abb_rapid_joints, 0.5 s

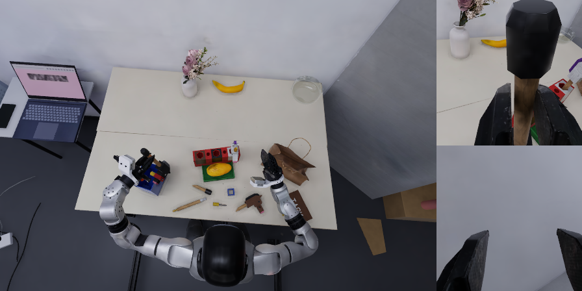R joints -28 -63 21 -23 -26 9 -25, 347 -130 334, 71 42 57, -51 -26 82, 51. L joints -25 83 42 5 -74 74 -33, 308 277 332, 86 -45 -24, -41 -89 21, 14. Camera 66 27 1124, 35 2 -93, 8 -100 1
T_ROB_R: MoveAbsJ [-28.0,-62.7,21.2,-23.4,-26.1,8.8,-25.1], vmax, fine, tool0;
T_ROB_R: g_MoveTo 51.3;
T_ROB_L: MoveAbsJ [-24.7,83.1,42.0,5.4,-73.7,74.2,-32.7], vmax, fine, tool0;
T_ROB_L: g_MoveTo 13.8;

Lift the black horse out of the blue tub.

T_ROB_R: MoveAbsJ [-32.1,-69.5,37.1,-14.5,-60.5,-14.8,-41.8], vmax, fine, tool0;
T_ROB_R: g_MoveTo 51.9;
T_ROB_L: MoveAbsJ [-40.4,58.3,15.5,12.4,-89.7,73.6,-35.1], vmax, fine, tool0;
T_ROB_L: g_MoveTo 0.0;
